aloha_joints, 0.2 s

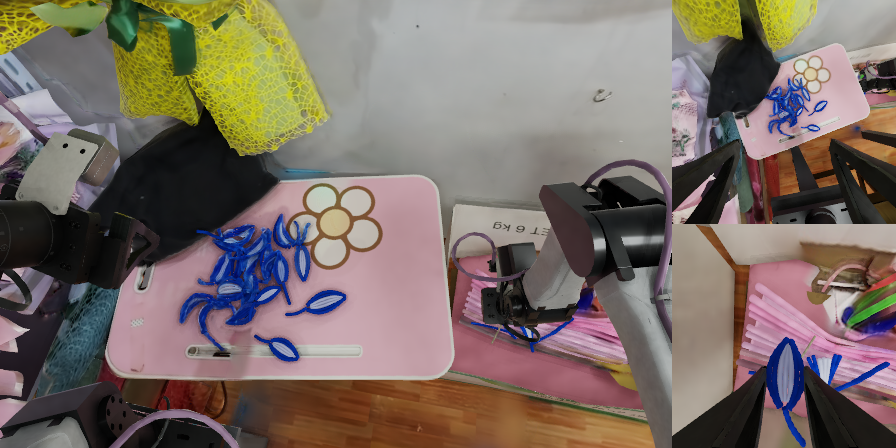R joints 15 178 76 26 3 6, 343 -192 130, 25 1 -97, 15 -99 3, 36. L joints 24 52 44 -58 16 31, 206 314 628, 47 -10 -88, -19 -98 1, 89. Camera 61 -2 1030, 41 17 -89, 19 -98 -10
[0.414, 0.902, 0.769, -1.012, 0.280, 0.535, 0.99, 0.264, 3.111, 1.330, 0.461, 0.051, 0.097, 0.40]

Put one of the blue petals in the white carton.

[0.414, 0.902, 0.769, -1.012, 0.280, 0.535, 1.00, 0.260, 3.213, 1.450, 0.520, 0.029, 0.078, 0.39]
